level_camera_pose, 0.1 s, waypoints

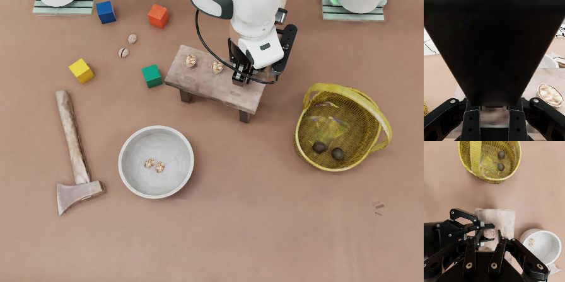R 77 807 447, 0 100 0, -34 0 -94, 49. L 76 825 446, -33 28 -90, -94 0 34, 32. Camera 1033, -1 95 31, 100 1 0
R519702362500600500466500406049 L519706361467528410406500534032

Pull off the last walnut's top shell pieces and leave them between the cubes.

R519702361500600500466500406049 L519707362467530411406499535000
